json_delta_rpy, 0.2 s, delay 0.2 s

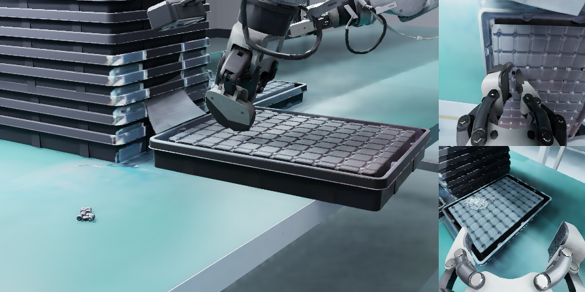R 260 -342 123, 93 26 -24, 27 -96 2, 121. L 318 87 62, 29 -12 -95, -39 -92 0, 4. Camera 288 767 233, 6 -96 -29, -100 -7 0

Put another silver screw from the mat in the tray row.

{"left": {"position": {"x": 0.7, "y": -1.2, "z": -5.9}, "grip": 0.01}}
